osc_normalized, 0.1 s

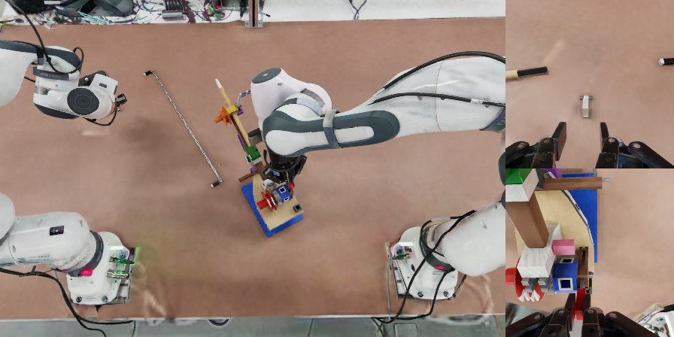R 174 -88 195, -45 -21 -87, 45 -89 -2, 10. L 515 535 88, 49 25 -84, 45 -89 0, 37. Camera -85 18 1042, 34 0 -94, -1 -100 -1

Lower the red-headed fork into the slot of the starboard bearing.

[0.000, 0.001, -0.007, 0.000, 0.000, 0.000, 1.00, 0.000, 0.000, 0.000, 0.000, 0.000, 0.000, 0.13]
